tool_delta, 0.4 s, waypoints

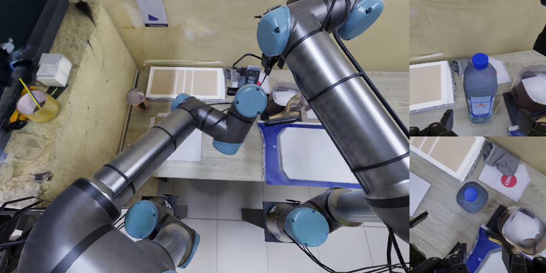R 229 532 449, 0 100 -3, 87 1 50, 51. L 150 626 413, 17 79 59, 97 -3 -24, 88. Camera 894, -2 94 35, 100 2 0

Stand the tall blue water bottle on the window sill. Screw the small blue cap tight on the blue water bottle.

R584478524500498500501 L452500555502553498500
